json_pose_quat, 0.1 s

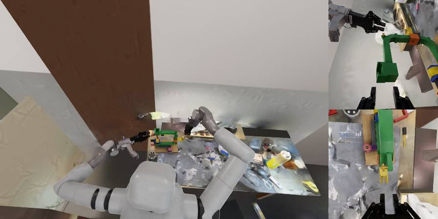R 509 -176 233, 8 22 -97, 100 3 9, 14. L 451 104 251, 52 -85 -10, -14 3 -99, 32. Camera -102 -39 1193, 65 4 -76, 8 -100 2
{"right": {"position": [0.509, -0.176, 0.233], "rotation": [0.048, -0.688, -0.716, -0.108], "gripper": 0.014}, "left": {"position": [0.451, 0.104, 0.251], "rotation": [0.148, -0.234, 0.703, -0.655], "gripper": 0.032}}

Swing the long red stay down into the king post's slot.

{"right": {"position": [0.497, -0.200, 0.224], "rotation": [-0.003, -0.707, -0.695, -0.131]}, "left": {"rotation": [0.149, -0.234, 0.703, -0.655]}}
